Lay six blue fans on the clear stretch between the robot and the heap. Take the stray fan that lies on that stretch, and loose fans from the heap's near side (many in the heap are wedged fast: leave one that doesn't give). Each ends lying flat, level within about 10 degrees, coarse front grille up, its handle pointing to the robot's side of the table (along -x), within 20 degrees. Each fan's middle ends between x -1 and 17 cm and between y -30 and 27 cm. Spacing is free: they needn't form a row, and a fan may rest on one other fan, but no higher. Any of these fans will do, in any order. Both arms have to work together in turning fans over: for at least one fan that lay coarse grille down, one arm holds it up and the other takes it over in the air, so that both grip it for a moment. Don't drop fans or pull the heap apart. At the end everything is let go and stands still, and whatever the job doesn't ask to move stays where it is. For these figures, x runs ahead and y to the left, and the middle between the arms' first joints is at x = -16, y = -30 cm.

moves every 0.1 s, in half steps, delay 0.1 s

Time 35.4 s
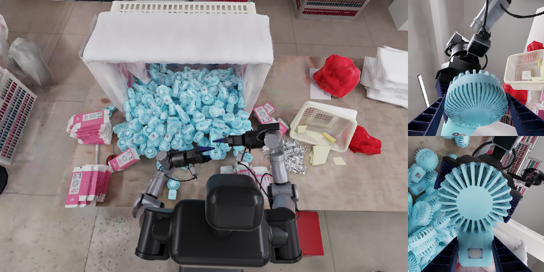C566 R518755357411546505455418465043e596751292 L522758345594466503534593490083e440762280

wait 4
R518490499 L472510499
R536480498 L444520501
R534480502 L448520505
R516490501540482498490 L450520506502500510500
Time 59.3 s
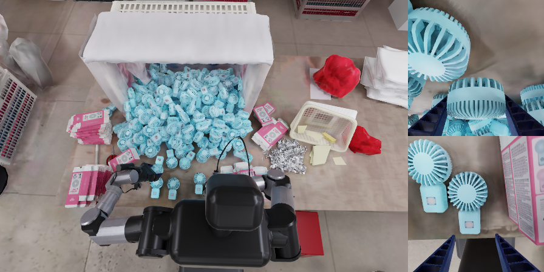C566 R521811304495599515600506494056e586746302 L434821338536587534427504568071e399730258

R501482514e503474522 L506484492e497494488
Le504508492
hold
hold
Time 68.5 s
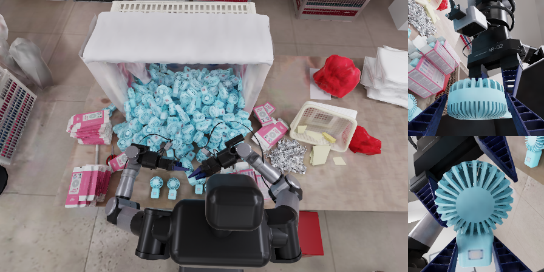C566 R488762311411527464532595494043e597747296 L486763325599504484496410456084e415748276

R522528503502502494490 L449504515
R508534496503504488490 L453510516502496508500
R500544490505506482490 L441518517505496516500e469458514
R500534490503504488490 L451516516503496514500e471458513
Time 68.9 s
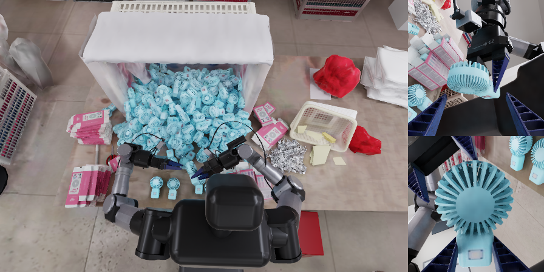C566 R490770311412537469540591495043e599747295 L474765328599509486502411454084e412744278

R495538488505504486490 L459528514505496522500
R493552488507506480490 L451536518510494532500
R491554482509506478490 L447542523510494534500
R489554487509506478490 L453546522510494534500
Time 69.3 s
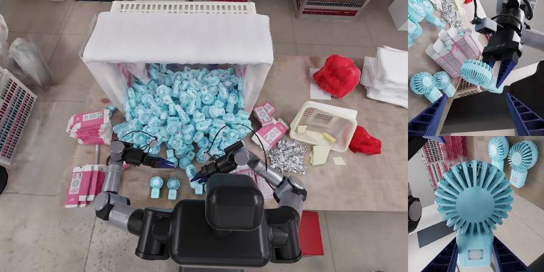C566 R490779310416548474550586496043e600747294 L466772331596527490518415451084e407737279

R487552483509504478490e486506503 L459552522510492534500e476466491
R487552485509506478490e482508503 L463554520512492533500e477468489
R487550481507504478490 L467560518510492534500
R487554485507504478490 L473560519510492534500
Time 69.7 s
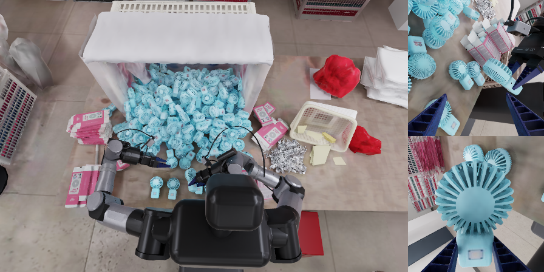C566 R487792307426565483566575498043e597748295 L456784337585553500545429445084e403730278

R487552485509504478490 L477562517510492534500
R489554485507504478490 L481564517510492534500
R487554485507504478490 L485564517510492534500
R489556489509506476490 L487564517510492534500
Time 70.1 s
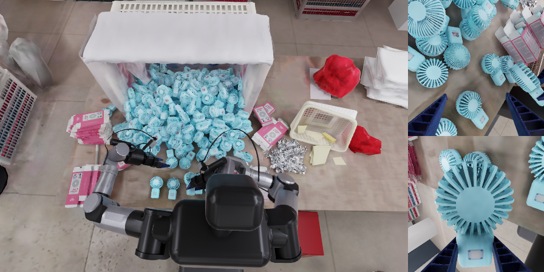C566 R485804305437577490578563498043e591749297 L451798343568573511565448444084e401729275

R491556486509504476490 L493564516510492532500
R491556488507504476490e448518497 L497564516510492532500
R494558490507504476490e446516495 L501560514510492532500
R493560488507504476490 L505552514510492532500e510518502
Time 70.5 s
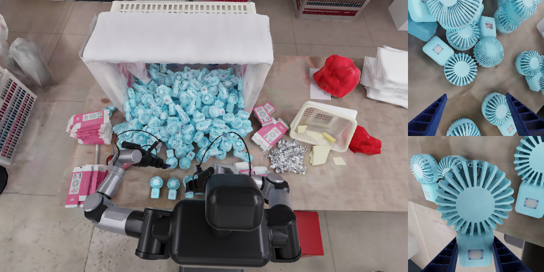C566 R483814303450587497587550499043e582752297 L449810347549585520578468447084e401729275

R498558492507504476490 L506542510509492530500e512522503
R498548496507504478490 L510532507509492526500
R500532498505502484490 L508518504505496516500
R500526498502500494490 L512514501
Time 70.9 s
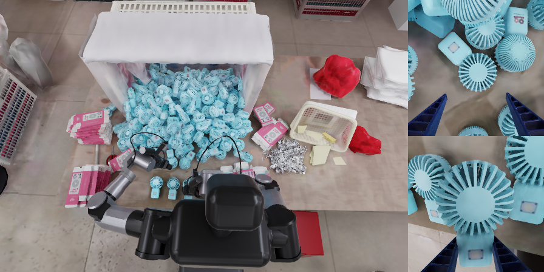C566 R482825301465594503594535498043e571753296 L450819349528592529587489451084e403733275

R502528502 L504514504
R502528500e498496506 L500516502
R500522496e496494508 L498512504
R502516502 L500510502
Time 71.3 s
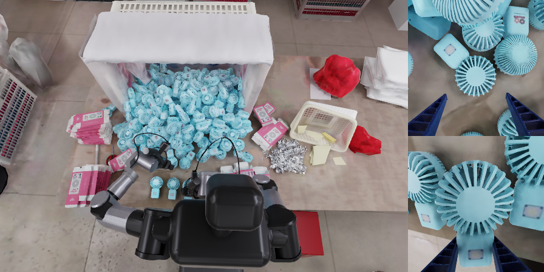C566 R481829301465594503594535498043e570753296 L450821350528592529586489451084e405735276

R502514502 L500508502
R502514502 L500510502
R500514500 L500510502
R500514498 L500508500
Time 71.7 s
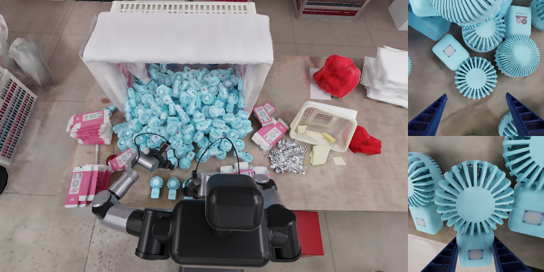C566 R482832302466594503594534498043e569753297 L451823350528592529586489451084e405736277

R500510498e496492508 L498506500
R502506498e498492510 L498504500
R504502504
hold
